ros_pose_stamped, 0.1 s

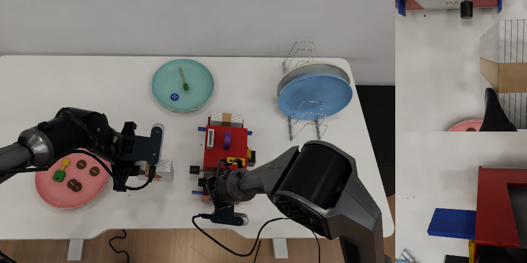R 247 -104 39, 36 -18 -92, 15 98 -14, 28. L 244 112 187, 5 -28 -96, -99 7 -7, 28. Camera -2 1 854, 44 -2 -90, -1 -100 2
right_pose: {position: {x: 0.2473, y: -0.1041, z: 0.0394}, orientation: {x: 0.058, y: 0.977, z: -0.083, w: 0.188}}
right_gripper: {position: 0.0276}
left_pose: {position: {x: 0.2443, y: 0.1124, z: 0.1871}, orientation: {x: 0.671, y: -0.728, z: 0.120, w: 0.077}}
left_gripper: {position: 0.0279}

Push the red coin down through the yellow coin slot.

right_pose: {position: {x: 0.2492, y: -0.1041, z: 0.0365}, orientation: {x: 0.055, y: 0.977, z: -0.082, w: 0.190}}
right_gripper: {position: 0.0265}
left_gripper: {position: 0.0169}
